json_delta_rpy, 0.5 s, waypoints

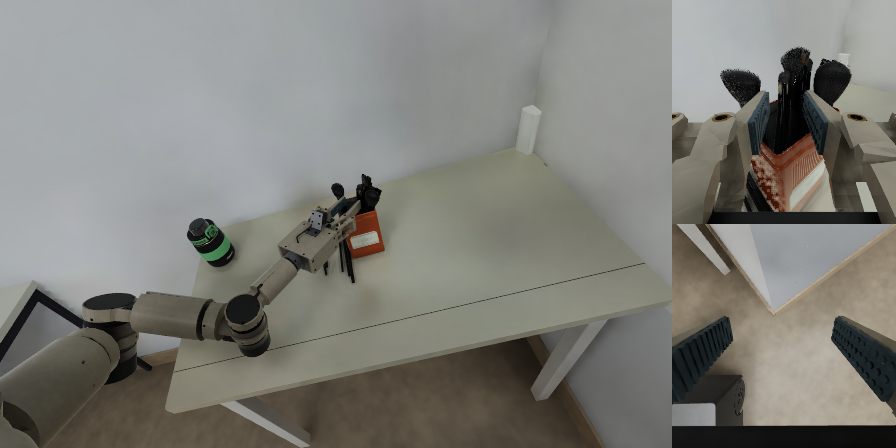R 449 -433 -202, 41 -2 -91, -1 -100 2, 76. L 694 350 157, 98 -6 -17, -7 -100 -4, 29. Base. Head 32 50. Camera 297 22 624, 51 49 -70, 47 -84 -25

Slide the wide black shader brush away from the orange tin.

{"right": {"position": {"x": -0.3, "y": 0.0, "z": -0.1}}, "left": {"position": {"x": -31.6, "y": 5.2, "z": 10.0}, "rotation": {"roll": -0.2, "pitch": -0.2, "yaw": -0.2}, "grip": 0.92}, "head": {"pan": -0.3, "tilt": 0.1}}
